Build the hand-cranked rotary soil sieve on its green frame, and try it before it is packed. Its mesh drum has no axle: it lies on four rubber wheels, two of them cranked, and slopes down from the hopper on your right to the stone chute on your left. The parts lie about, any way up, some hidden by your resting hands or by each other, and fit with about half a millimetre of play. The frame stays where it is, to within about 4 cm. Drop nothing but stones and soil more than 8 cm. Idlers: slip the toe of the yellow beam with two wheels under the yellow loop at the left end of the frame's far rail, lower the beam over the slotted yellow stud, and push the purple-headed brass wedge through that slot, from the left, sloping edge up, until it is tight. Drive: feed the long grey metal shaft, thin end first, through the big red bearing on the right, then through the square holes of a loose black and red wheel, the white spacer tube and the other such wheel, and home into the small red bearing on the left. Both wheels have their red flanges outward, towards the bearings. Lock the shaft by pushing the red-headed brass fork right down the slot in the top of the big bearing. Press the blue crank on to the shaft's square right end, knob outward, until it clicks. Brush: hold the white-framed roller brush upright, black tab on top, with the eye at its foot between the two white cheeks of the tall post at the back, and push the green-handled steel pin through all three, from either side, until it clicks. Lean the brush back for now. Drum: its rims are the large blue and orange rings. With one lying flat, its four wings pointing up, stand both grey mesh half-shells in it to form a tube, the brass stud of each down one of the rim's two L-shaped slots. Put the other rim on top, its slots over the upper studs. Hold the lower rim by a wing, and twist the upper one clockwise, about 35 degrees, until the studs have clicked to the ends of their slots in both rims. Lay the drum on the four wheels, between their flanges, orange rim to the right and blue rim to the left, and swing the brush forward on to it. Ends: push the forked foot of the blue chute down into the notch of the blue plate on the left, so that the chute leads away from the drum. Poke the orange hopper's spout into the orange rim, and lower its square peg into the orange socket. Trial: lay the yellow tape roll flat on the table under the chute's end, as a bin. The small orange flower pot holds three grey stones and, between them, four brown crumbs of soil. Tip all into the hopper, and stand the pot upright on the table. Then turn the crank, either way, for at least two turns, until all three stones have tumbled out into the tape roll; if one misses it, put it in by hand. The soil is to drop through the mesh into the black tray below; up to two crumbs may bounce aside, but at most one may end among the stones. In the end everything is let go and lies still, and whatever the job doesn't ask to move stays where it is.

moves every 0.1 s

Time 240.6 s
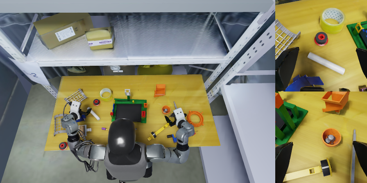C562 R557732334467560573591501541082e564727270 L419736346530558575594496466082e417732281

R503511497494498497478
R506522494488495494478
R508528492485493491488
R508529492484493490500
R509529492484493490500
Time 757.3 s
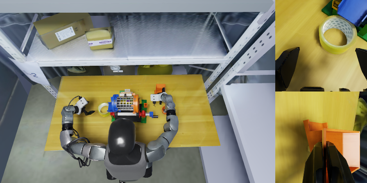C562 R543759382479578559495439579003e552717308 L426749351561566544559500419080e411716286

R497502500
R498502499
R497502499
R497502499
R497502499
R497502499
R498502499
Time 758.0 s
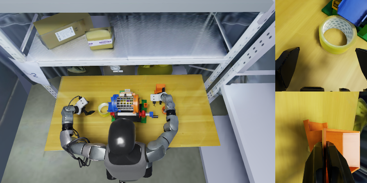C562 R543759382479578559495439579003e552717308 L426749351561566544559500419080e411716286

R498503499
R498503499
R498488499
R498473499
R490457490505500503497
R481448481510501507498
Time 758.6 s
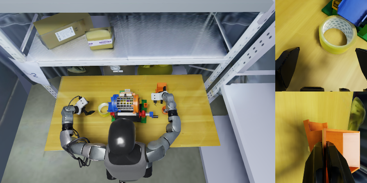C562 R544752381480578559494439579003e555715306 L426749351561566544559500419080e411716286

R472444472513500509498
R466439472513498510497
R467441469511497509498
R469444466508496508497
R469452461503494506497
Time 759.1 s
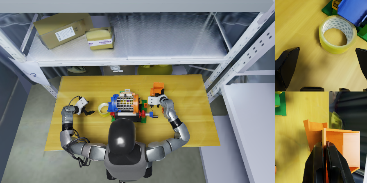C562 R532727365470565569501427569003e565712294 L426749351561566544559500419080e411716286

R468459457500493504498
R472473459496494500497
R477485465493496497497e500486505
R484492473493497495498
R488499478493498496497
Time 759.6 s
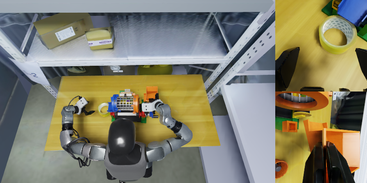C562 R521715350465569563492430571003e566705295 L426749351561566544559500419080e411716286

R494503485494500497498
R494503489494501497498
R495504491494501497498e499482504
R495505491494501497497e499482502
R497507492494502497497
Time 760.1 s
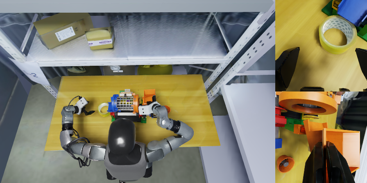C562 R517714344468574559486435574003e566698297 L426749351561566544559500419080e411716286

R496507494495501498498
R498507498496502499498
R497507500497502500497
R496505501
R496504502e498495503
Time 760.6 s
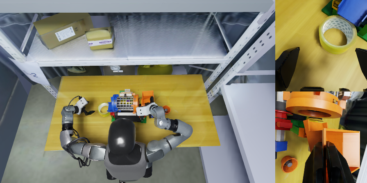C562 R515715343470576557485437576003e564696299 L426749351561566544559500419080e411716286

R498503502e499495501
R499504501
R501505501
R501502502
R501502502
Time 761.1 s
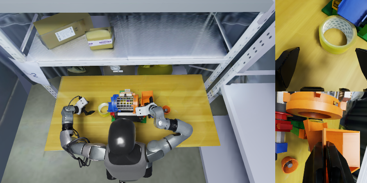C562 R515716343470577557485437576003e563695300 L426749351561566544559500419080e411716286

R501502502
R501502502
R501501502
R501501502
R501501502
R501502502
R501502502
R501502502
R495502503
R490503503
R490502503
R493504503500502501497
R494504503
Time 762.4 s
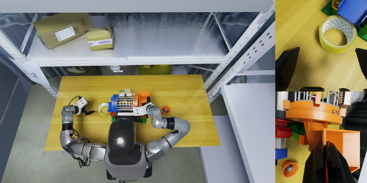C562 R511717343470577557486438577003e561695303 L426749351561566544559500419080e411716286

R493502503501501502498
R493501503501501502498
R498501503501501508497
R502502502502501514497
R502498502502500512497
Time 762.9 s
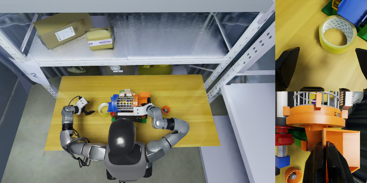C562 R510719343463574557494437578003e561699303 L426749351561566544559500419080e411716286

R499493501503499506498
R498494501
R500498501
hold
hold
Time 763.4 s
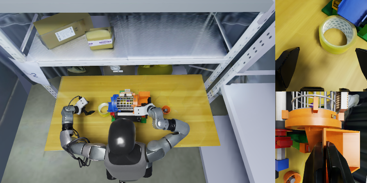C562 R509718343461572557494436577003e562701302 L426749351561566544559500419080e411716286

hold
R501499502
R500500502
R500501502
hold
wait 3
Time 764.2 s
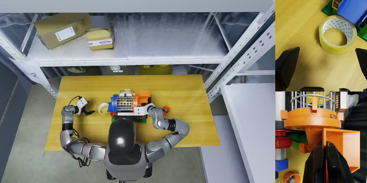C562 R509718344460571558495436576003e562701302 L426749351561566544559500419080e411716286

hold
hold
hold
hold
R501503500
R501506499
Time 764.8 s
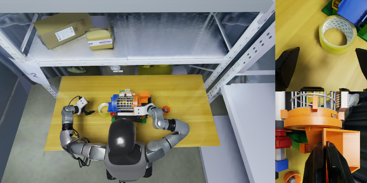C562 R510719344461572557496436577003e562701302 L426749351561566544559500419080e411716286

R500504499
R500502500
R501504500501500501497
R500503500
hold
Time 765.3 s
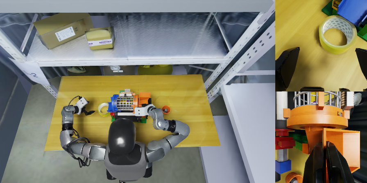C562 R510722344460572557496436577003e563703301 L426749351561566544559500419080e411716286

R500498500
R500498500
R500498500
R500497500
R500498500
R500498500
R500498500
R500498500
R500498500
R500498500
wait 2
R500501500
R501504500
R501505500
R501505500
